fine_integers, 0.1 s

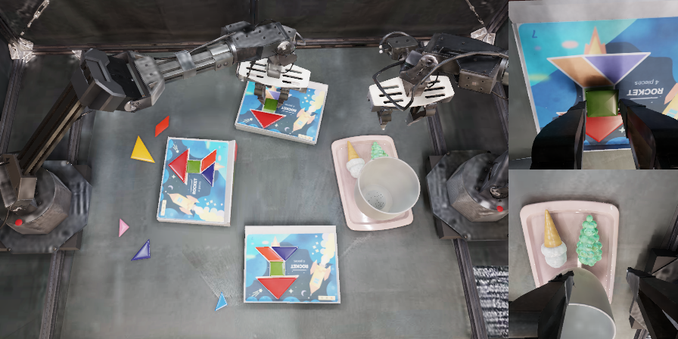R 127 -281 143, -2 -2 -100, 9 -100 2, 45. L 238 -34 45, -1 0 -100, -24 -97 0, 28. Camera -279 25 918, 37 -1 -93, -3 -100 0
12674,-28116,14319,31201,1364,-354,4530,23831,-3408,4459,-31156,3728,91,2823

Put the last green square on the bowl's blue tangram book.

12670,-28120,14303,31181,1361,-384,4540,23826,-3088,3786,-31050,3715,187,1748
